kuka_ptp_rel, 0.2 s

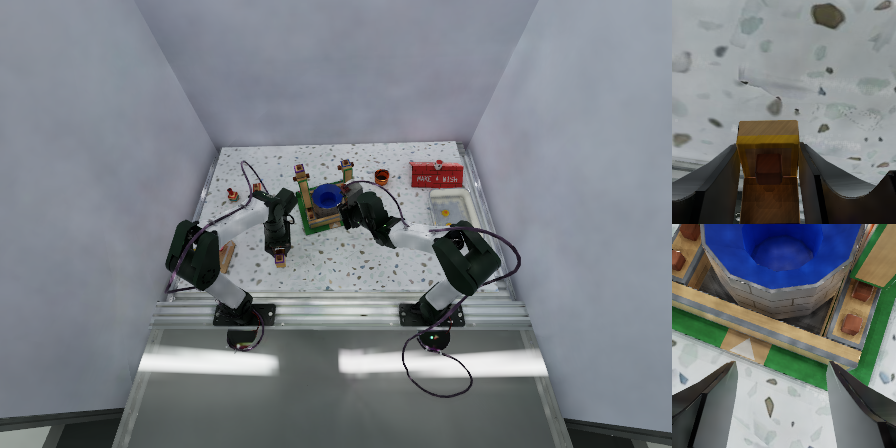R joints 40 87 42 18 2 -1, 330 -39 109, 72 54 -44, 62 -79 3, 51. L joints -29 90 60 -63 -7 -36, 197 195 66, 3 11 -99, 14 -98 -10, 31. Camera -208 -47 932, 51 5 -86, 1 -100 -5

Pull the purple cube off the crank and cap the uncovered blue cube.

R: PTP_REL {A1 7.71, A2 4.38, A3 -2.66, A4 10.15, A5 1.11, A6 0.53}
R: GRIP(51.9)
L: PTP_REL {A1 3.50, A2 0.06, A3 1.41, A4 -0.81, A5 1.39, A6 -11.12}
L: GRIP(0.0)
